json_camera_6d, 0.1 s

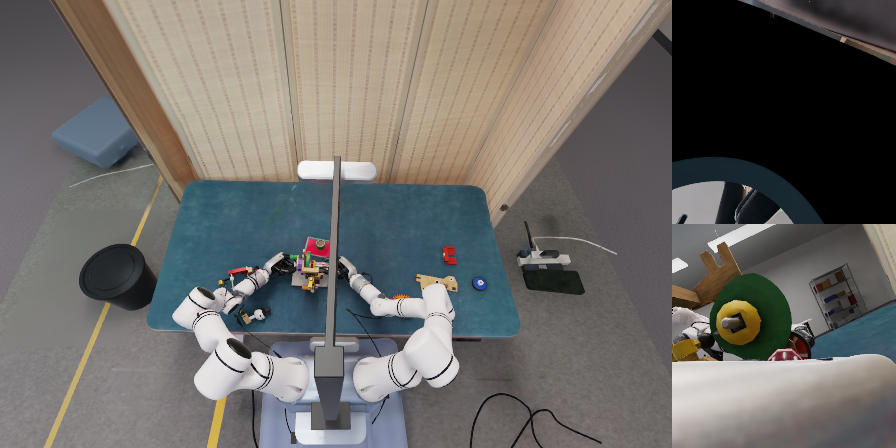R -56 166 1338, -94 -30 -16, 3 -53 85, 28, tips -24 96 121, -43 118 146, -35 73 84, -48 74 69, -61 80 56. L -141 166 1341, 97 -17 -19, 5 -61 79, 0, tips 22 96 104, 51 104 132, 44 73 82, 57 75 69, 70 80 55. Camera 1303, 1 -54 -84
{"right": {"position": [-0.056, 0.166, 1.338], "rotation": [0.337, -0.794, -0.505, 0.025, -0.529, 0.848], "gripper": 0.028, "thumb": [-0.024, 0.096, 0.121], "index": [-0.043, 0.118, 0.146], "middle": [-0.035, 0.073, 0.084], "ring": [-0.048, 0.074, 0.069], "little": [-0.061, 0.080, 0.056]}, "left": {"position": [-0.141, 0.166, 1.341], "rotation": [0.252, 0.773, 0.582, 0.048, -0.610, 0.791], "gripper": 0.000, "thumb": [0.022, 0.096, 0.104], "index": [0.051, 0.104, 0.132], "middle": [0.044, 0.073, 0.082], "ring": [0.057, 0.075, 0.069], "little": [0.070, 0.080, 0.055]}}

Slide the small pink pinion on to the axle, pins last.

{"right": {"position": [-0.061, 0.167, 1.337], "rotation": [0.334, -0.796, -0.504, 0.020, -0.529, 0.849], "gripper": 0.000, "thumb": [-0.025, 0.095, 0.121], "index": [-0.043, 0.118, 0.146], "middle": [-0.035, 0.073, 0.084], "ring": [-0.048, 0.074, 0.069], "little": [-0.061, 0.080, 0.056]}, "left": {"position": [-0.141, 0.166, 1.341], "rotation": [0.252, 0.773, 0.582, 0.048, -0.610, 0.791], "gripper": 0.000, "thumb": [0.022, 0.096, 0.104], "index": [0.051, 0.104, 0.131], "middle": [0.044, 0.073, 0.082], "ring": [0.057, 0.075, 0.069], "little": [0.070, 0.080, 0.055]}}
